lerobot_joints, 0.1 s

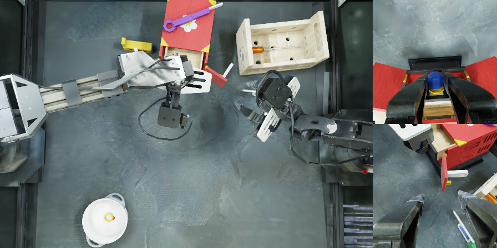R joints -9 -25 56 -70 20 85, 119 -142 179, 44 68 -59, 83 -55 0, 43. L joints 18 26 -11 5 71 114, 167 5 117, 9 -2 -100, 14 99 -1, 17. Camera 3 4 952, 7 -2 -100, 0 -100 2
{"right_j1.pos": -9.4, "right_j2.pos": -24.9, "right_j3.pos": 55.6, "right_j4.pos": -70.5, "right_j5.pos": 20.4, "right_j6.pos": 84.9, "right_grip.pos": 72, "left_j1.pos": 18.4, "left_j2.pos": 26.1, "left_j3.pos": -10.7, "left_j4.pos": 4.7, "left_j5.pos": 71.2, "left_j6.pos": 113.9, "left_grip.pos": 29}

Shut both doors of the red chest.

{"right_j1.pos": -9.4, "right_j2.pos": -24.9, "right_j3.pos": 55.6, "right_j4.pos": -70.5, "right_j5.pos": 20.4, "right_j6.pos": 84.9, "right_grip.pos": 73, "left_j1.pos": 19.2, "left_j2.pos": 26.8, "left_j3.pos": -11.7, "left_j4.pos": 4.7, "left_j5.pos": 71.5, "left_j6.pos": 114.6, "left_grip.pos": 0}
